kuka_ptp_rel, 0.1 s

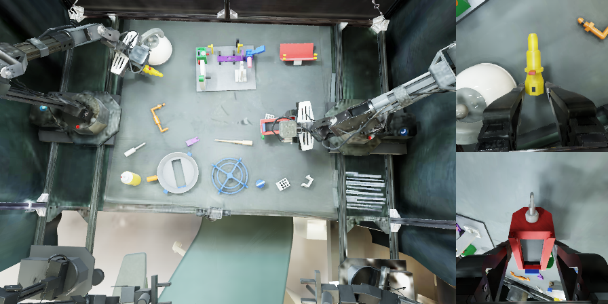R joints 24 -25 64 -46 35 47, -14 -218 76, 23 50 -84, -93 -12 -34, 52. L joints 61 -14 53 -29 45 103, 184 286 62, -5 -39 -92, -92 38 -11, 27. Camera -291 -28 1016, 18 0 -98, 4 -100 0

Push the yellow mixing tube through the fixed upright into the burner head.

R: PTP_REL {A1 -4.46, A2 0.40, A3 -1.75, A4 5.38, A5 -1.13, A6 -8.09}
R: GRIP(10.6)
L: PTP_REL {A1 -0.03, A2 1.60, A3 -2.64, A4 -1.59, A5 1.70, A6 0.50}
L: GRIP(0.0)
